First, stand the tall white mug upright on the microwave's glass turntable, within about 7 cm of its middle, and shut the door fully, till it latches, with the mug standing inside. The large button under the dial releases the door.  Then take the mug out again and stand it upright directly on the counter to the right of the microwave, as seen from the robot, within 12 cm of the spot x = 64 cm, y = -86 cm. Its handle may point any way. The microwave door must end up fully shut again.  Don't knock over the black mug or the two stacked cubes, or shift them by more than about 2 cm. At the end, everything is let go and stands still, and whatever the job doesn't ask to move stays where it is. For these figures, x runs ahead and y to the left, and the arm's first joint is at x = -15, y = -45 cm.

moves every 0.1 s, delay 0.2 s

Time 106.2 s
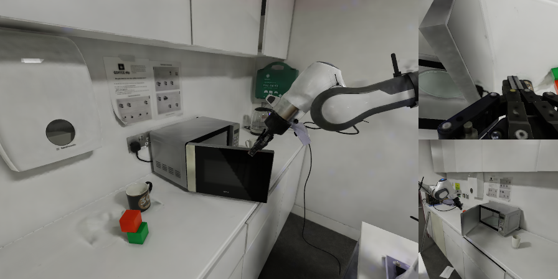C521 R538577399450585518462498408001e671505330

R514510548502503500498
R511505541
R510503542502502500498
R508502544501502500498
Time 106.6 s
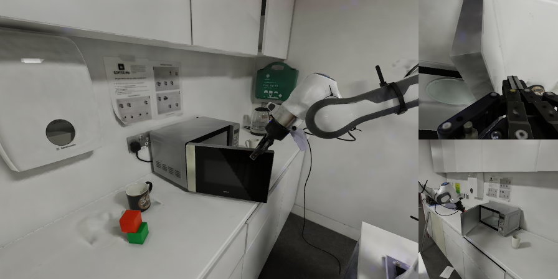C521 R542582409451585521458498409001e669505332

R508501549501502500498
R505500542
R502500545501502500498
R500500547500503500498
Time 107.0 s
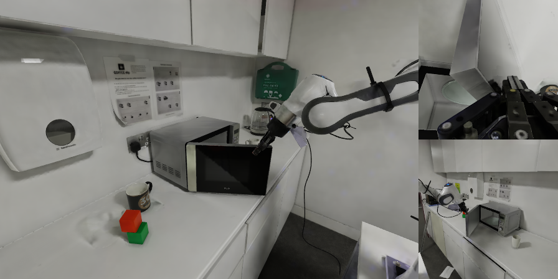C521 R547582420452585523455499411001e668505334

R499500552500503500498
R498500544
R496500547500502499498
R494500548500503499498
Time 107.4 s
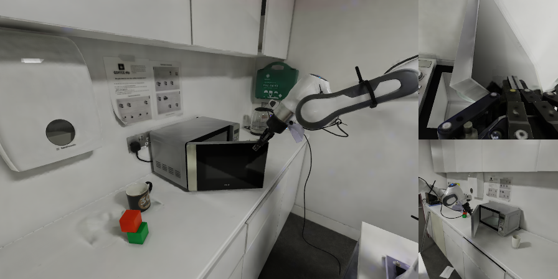C521 R549582431453585525451499413001e665505339

R493500553500503499498
R493501545
R491502547500502499498
R488502548499502499498
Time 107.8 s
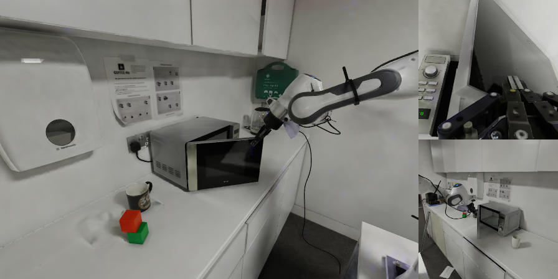C521 R549582443454584528447499415001e660506344

R486501552499502499498
R487502545
R484502546499502499498
R481502548499502499498
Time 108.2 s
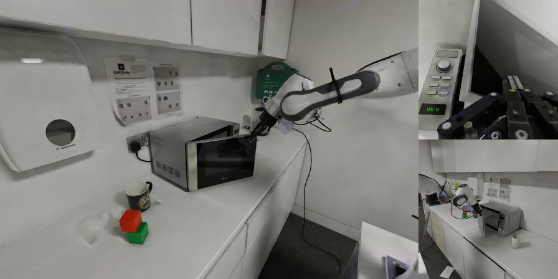C521 R547582455455584530444499417001e654508351

R479502550499503499498
R482502544498502498498
R482503541498502498498
R482502536498503499498
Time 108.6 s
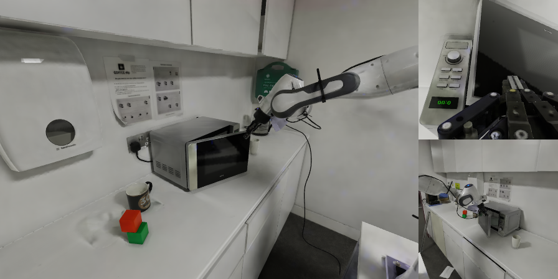C521 R543582466455584531442499418001e648511358

R483501532499503499498
R485502528499503499498
R487502524499503499498
R489502522499502498498
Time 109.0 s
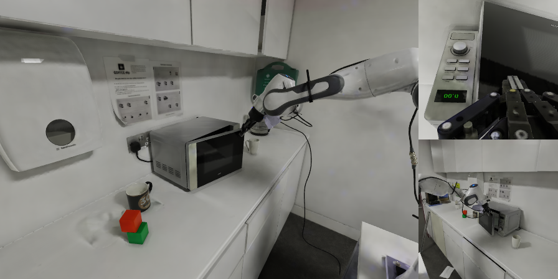C521 R539582474456584531441499419001e643514363

R491502519498502498498
R493502518498502498498
R494502518499503498498
R494503518499503498498
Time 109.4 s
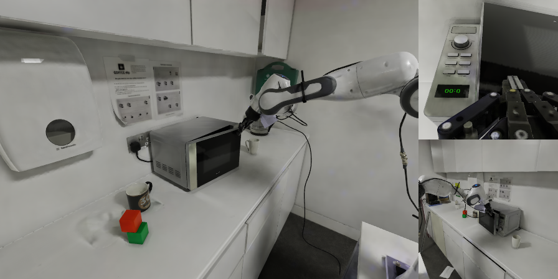C521 R537582477456584531441499419001e640516367

R495503515499502498498
R496503512
R498503510
R499503509
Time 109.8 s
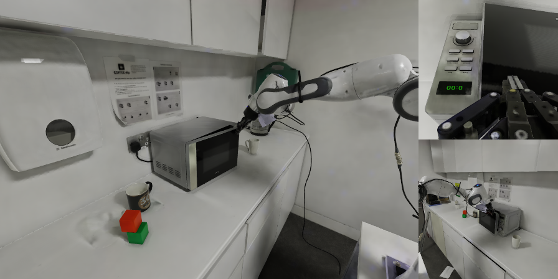C521 R535582480456584532440499420001e639518368

R500503508
R500503507
R500502507
R500502505
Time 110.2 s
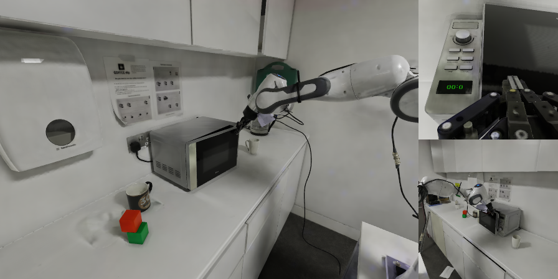C521 R535582481456584531440498420001e638519369

R500501503
hold
hold
hold
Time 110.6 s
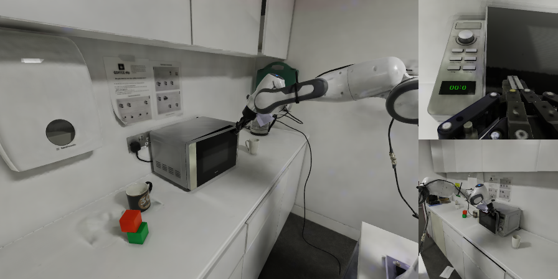C521 R535583482458585531439499421001e637520370

hold
hold
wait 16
R498501501
R496501503
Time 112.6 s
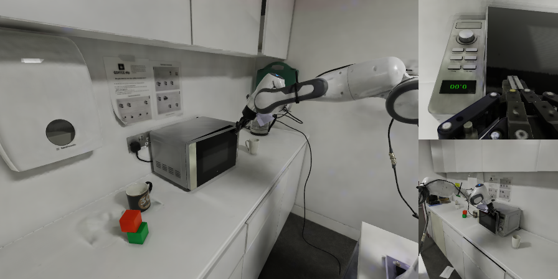C521 R535583482458585532439499421001e637520370

R494500504
R492500506
R490500508
R488500510
R486500512
R484501514
R484502514
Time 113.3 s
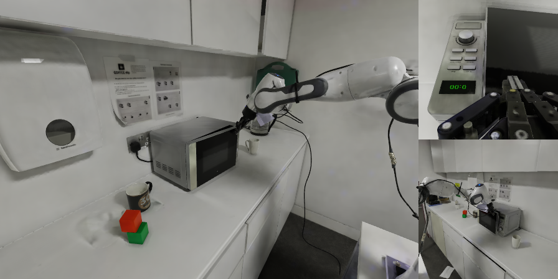C521 R535582482458585531439499421001e637520371

R483502515
R482501516
R481501517
R480501518
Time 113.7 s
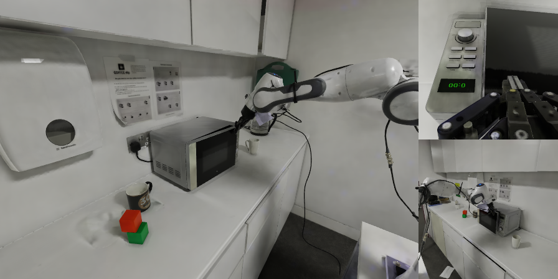C521 R534582483459586530439499420001e636521372

R478501519
R477501520502501502498
R476501521502501502498
R475501522503501503498
